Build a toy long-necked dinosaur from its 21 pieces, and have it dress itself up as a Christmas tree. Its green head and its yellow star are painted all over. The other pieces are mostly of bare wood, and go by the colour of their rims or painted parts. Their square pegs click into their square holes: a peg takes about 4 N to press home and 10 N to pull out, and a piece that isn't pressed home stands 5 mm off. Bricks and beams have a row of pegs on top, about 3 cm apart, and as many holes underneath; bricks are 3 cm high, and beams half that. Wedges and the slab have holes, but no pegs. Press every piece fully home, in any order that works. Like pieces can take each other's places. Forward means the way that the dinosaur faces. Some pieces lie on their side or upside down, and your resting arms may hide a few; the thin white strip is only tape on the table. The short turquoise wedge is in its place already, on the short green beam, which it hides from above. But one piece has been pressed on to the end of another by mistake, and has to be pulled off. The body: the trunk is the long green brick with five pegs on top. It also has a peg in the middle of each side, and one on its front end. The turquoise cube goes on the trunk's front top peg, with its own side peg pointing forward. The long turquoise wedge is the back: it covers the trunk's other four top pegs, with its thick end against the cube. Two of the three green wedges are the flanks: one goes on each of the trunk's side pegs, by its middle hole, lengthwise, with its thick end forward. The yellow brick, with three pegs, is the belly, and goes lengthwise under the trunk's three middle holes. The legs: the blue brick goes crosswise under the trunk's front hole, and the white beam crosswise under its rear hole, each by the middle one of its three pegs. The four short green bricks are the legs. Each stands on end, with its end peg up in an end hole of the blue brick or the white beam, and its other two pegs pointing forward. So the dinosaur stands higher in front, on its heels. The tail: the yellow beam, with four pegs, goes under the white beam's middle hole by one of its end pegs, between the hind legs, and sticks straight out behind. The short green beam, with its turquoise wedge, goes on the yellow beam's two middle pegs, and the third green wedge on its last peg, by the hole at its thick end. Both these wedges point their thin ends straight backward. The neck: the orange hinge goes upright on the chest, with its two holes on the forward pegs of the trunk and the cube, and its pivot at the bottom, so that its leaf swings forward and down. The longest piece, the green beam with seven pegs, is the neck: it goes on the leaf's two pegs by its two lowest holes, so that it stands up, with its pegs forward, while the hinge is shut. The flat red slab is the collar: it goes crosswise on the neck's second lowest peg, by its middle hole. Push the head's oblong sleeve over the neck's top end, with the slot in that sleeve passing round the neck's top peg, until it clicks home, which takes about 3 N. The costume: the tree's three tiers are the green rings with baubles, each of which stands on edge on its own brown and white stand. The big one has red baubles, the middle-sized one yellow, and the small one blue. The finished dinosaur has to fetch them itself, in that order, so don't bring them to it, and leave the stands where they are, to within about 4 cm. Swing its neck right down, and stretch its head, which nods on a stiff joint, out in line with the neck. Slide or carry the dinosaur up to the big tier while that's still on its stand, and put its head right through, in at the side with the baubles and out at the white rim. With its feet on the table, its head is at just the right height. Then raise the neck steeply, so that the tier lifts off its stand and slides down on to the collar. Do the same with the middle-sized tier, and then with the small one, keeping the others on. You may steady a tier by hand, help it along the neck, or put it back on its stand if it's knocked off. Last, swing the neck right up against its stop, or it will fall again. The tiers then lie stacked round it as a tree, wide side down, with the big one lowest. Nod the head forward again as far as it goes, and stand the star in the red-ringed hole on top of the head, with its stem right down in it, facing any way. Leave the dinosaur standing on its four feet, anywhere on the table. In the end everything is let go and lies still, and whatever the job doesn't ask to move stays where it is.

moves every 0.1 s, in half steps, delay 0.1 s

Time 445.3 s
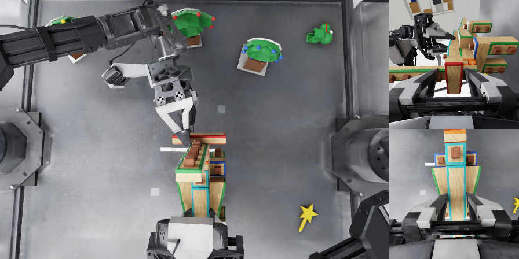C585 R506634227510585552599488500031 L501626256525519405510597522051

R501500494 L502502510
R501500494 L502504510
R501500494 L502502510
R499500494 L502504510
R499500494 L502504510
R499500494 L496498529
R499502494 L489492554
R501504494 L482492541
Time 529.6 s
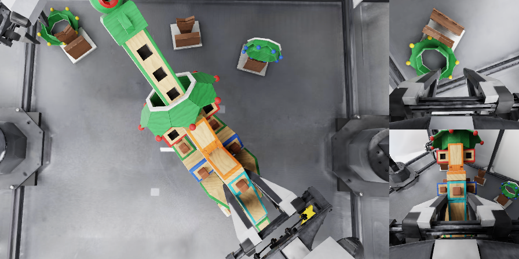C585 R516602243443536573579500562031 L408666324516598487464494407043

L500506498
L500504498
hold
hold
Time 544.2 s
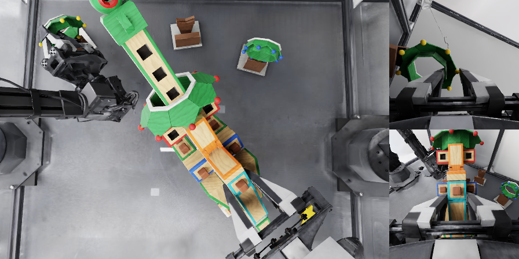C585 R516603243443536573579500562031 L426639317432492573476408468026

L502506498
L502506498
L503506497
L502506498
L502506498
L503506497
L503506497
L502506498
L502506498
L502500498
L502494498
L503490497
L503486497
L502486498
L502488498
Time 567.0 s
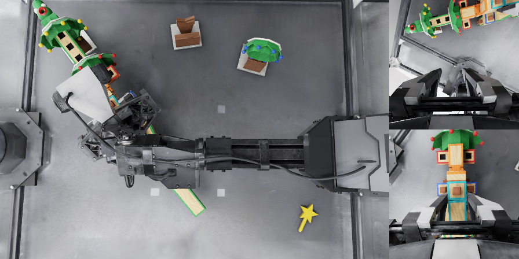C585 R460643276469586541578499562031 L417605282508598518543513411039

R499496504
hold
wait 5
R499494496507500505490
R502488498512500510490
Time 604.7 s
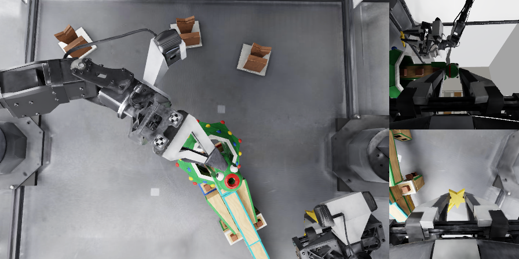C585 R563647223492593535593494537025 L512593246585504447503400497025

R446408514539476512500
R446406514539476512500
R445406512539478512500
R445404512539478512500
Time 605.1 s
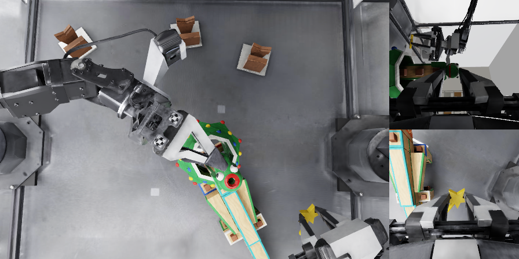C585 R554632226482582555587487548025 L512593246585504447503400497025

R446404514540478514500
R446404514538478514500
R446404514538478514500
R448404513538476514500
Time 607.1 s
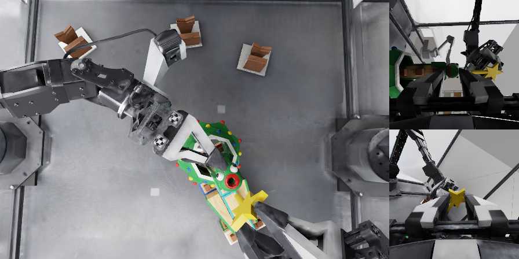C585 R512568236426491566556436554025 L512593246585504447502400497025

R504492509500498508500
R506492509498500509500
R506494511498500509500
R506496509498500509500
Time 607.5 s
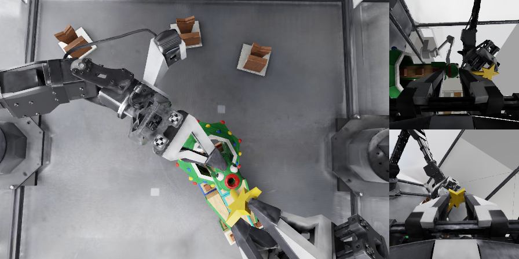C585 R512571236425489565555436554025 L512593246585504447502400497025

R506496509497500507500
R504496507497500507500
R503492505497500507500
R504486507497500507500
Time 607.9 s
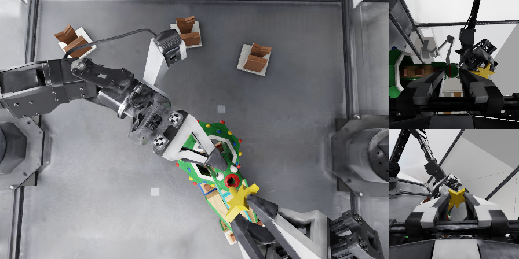C585 R512573237425490565556437554025 L512593246585504447502400497025

R503486505499500506500
R503484505499500506500
R503484505499500506500
R505482503497500507500
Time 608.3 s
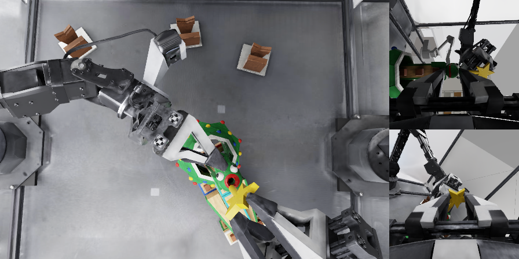C585 R512573237425489565556437554025 L512593246585504447502400497025

R505486503497500507500
R503488505
R503490503
R503494503
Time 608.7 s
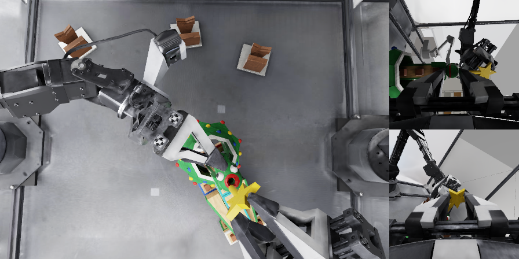C585 R512572237425488565557438554025 L512593246585504447502400497025

R502494500
R500496500
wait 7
R501504504
R501506506
R501508506
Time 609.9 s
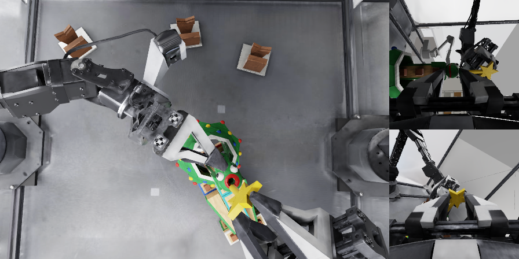C585 R512571238425488566558439554025 L512593246585504447502400497025

R504512507
R501518506
R501522504
R499524504
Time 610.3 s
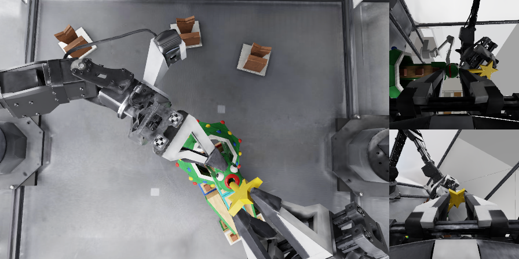C585 R513572239426487566558440555025 L512593246585504447502400497025

R499522504
R498522502
R498524502
R498526502
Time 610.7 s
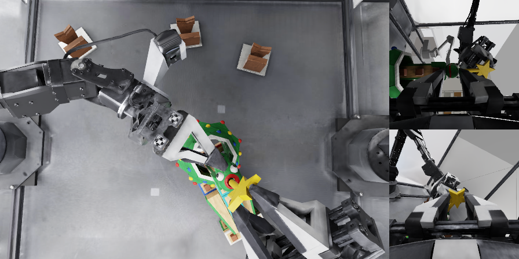C585 R513573239426487566559441555025 L512593246585504447502400497025

R498528502503500495500
R498522500503500495500
R498518498
R498518500
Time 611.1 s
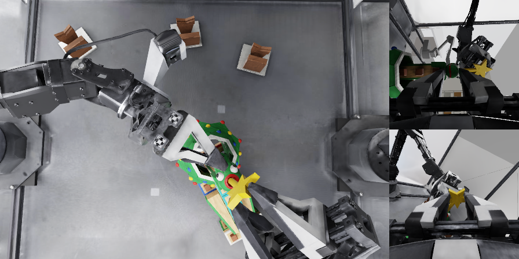C585 R513575239425487565559441555025 L512593246585504447502400497025

R498518500
R498518498
R498514500
R498512500
R498510500
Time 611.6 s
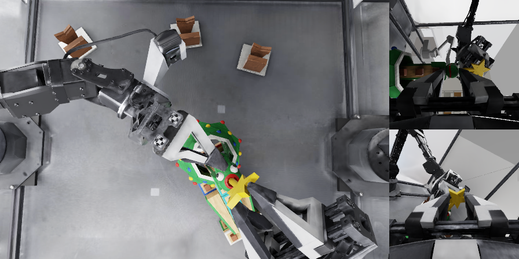C585 R513576239425488565558439555025 L512593246585504447502400497025

R498504500
hold
hold
hold
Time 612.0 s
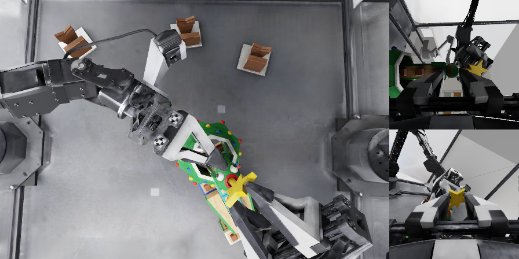C585 R512577239425488565557439554025 L512593246585504447502400497025

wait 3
R500500500
R500502500
hold
hold
R500502502500500500522
R500502500500500500522
R500500500500500500514
hold
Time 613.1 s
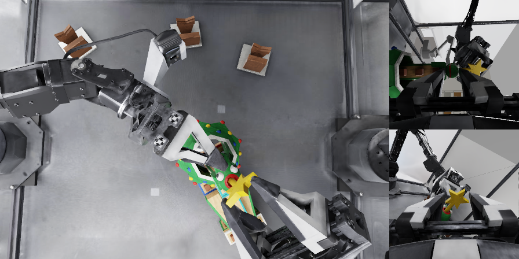C585 R512577240425488566557439554045 L512593246585504447502400497025

hold
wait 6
R510502490
R521504483
R529506473
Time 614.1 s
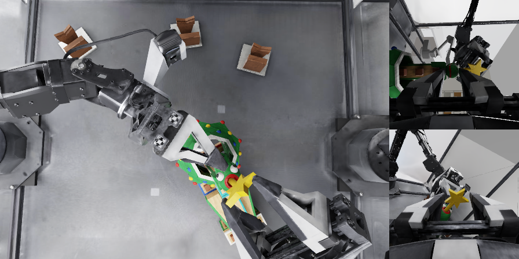C585 R514578239426488566558438554047 L512593246585504447502400497025

R532504470
R541506464
R547506463
R546506465
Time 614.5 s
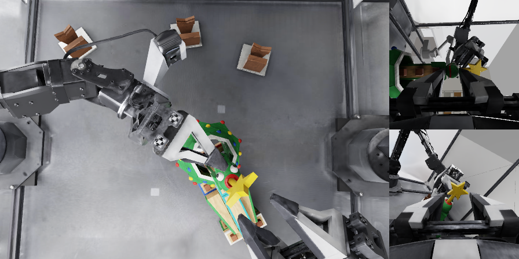C585 R520579233425488566557438554047 L512593246585504447502400497025

R530502479
R523500485
R524502487
R523502485
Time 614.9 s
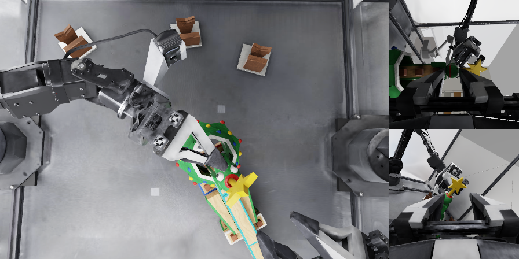C585 R524580229426487566558438553047 L512593246585504447502400497025

R521502483
R517502486
R516502488
R515504486
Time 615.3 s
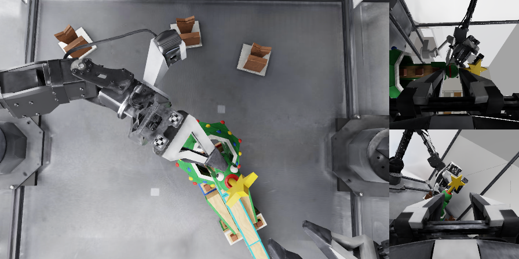C585 R527580227426487566558439554047 L512593246585504447502400497025

R515504486
R512504489
R507504492
R501504496
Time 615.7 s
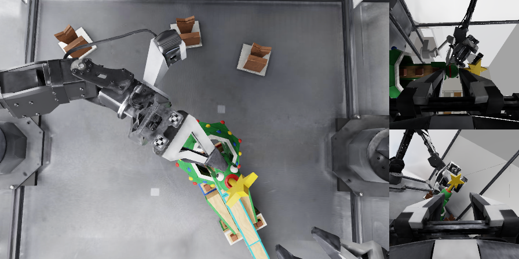C585 R529580226426487566558439554047 L512593246585504447502400497024

R501504496
R502504498
hold
R501502496
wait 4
L500502500498500500514
L500500500498500500511
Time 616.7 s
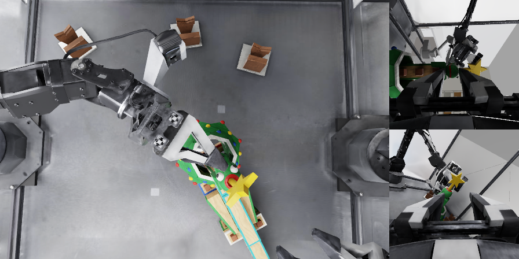C585 R529580225425488565557438554047 L512593246585504447503400497025

L500502500500500500508
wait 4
L501502504
L500502502505500503500
L500498502507500505500
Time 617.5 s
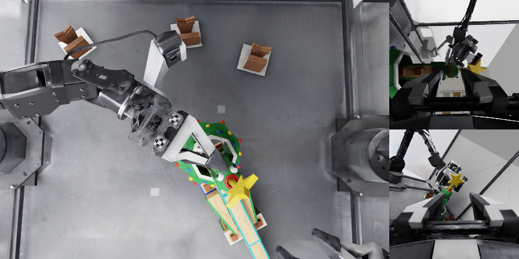C585 R529581225425488566557438554047 L512593245585503447502400498033

L500496502510500506500
L500494500511500504500
L500494502509500502500
L501496504
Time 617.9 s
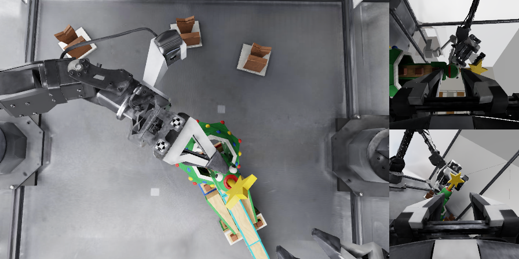C585 R529581225425488566557438554047 L512593245584508447506400493033

L499496504
L501496504
L500494502
L501496504
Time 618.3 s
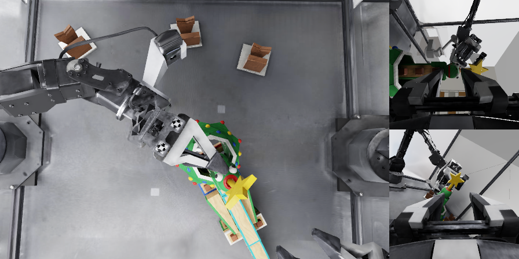C585 R529581225425488566557438554047 L512593245584509447506400492033

L499494504
L499494504
L501496504
L501496504
L501496504
L501494504
L499494504
L499490504
L499490506
L499490504
L499490506
L499490506
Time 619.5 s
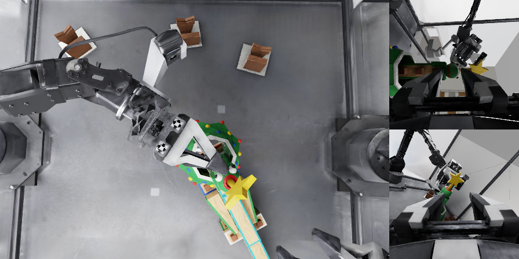C585 R529581225425488566557438554047 L512593245584509447506401492033

L499490506
L499490506
L499490506
L499490506
L499490506
L501490504
L501490506
L499490506
L499486504
L501480504
L501484506
L499482504
L499482504
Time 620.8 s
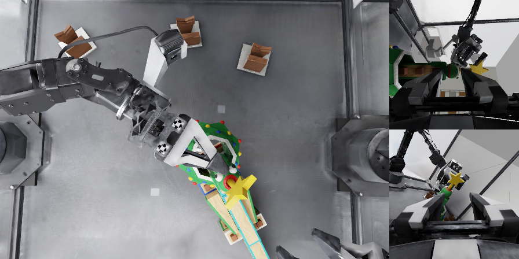C585 R529581225425488565557438554047 L512593245584510447507401492033

L501482504
L499482504
L499482504
L499484506
L499484506
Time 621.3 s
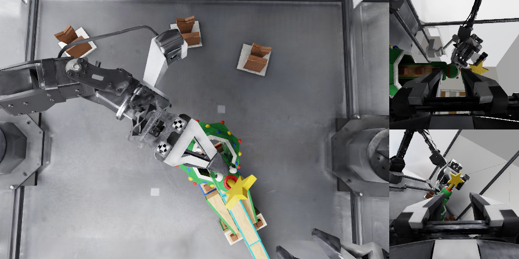C585 R529581225425488565557438554047 L512593245584511447507401491033

L501486504
L499486504
L499488506
L499490506
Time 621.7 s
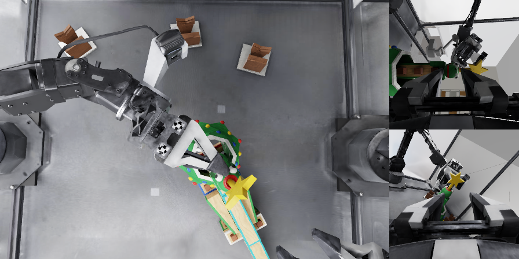C585 R529581225425488565557438554047 L512593244584511446507401491033

L499492506
L499496506
L499496504
L501498504
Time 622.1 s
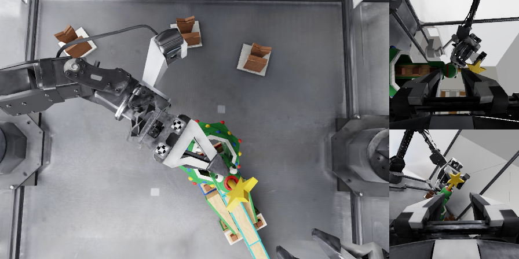C585 R529581225425488565557438554047 L512592244584510447507401491034

L501498504
L498496502
L500496502
L501498504
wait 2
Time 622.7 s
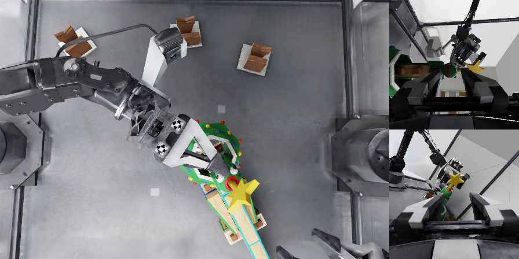C585 R529581225425488565557438554047 L512592245584510447506401492034

hold
hold
hold
hold
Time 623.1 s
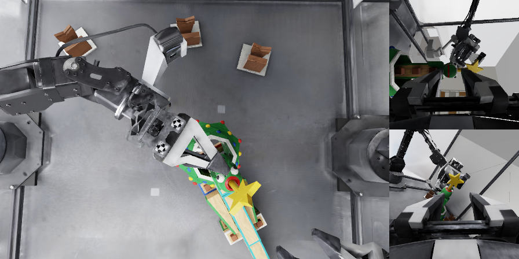C585 R529581225425488565557438554047 L512592245584510447506401492034

hold
hold
L500502500500500500506
L500502498500500500506
hold
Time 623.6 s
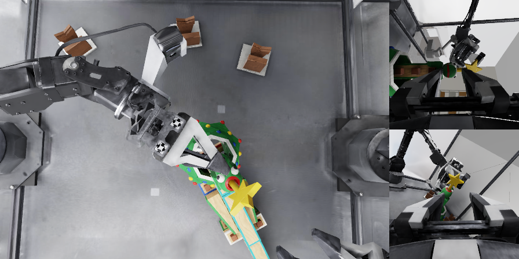C585 R529581225425488565557438554047 L512591245584509447506400492039

L500504498
L500504498
L500504498
L498504500
L497502505
L495502505
L496502509
L493502508
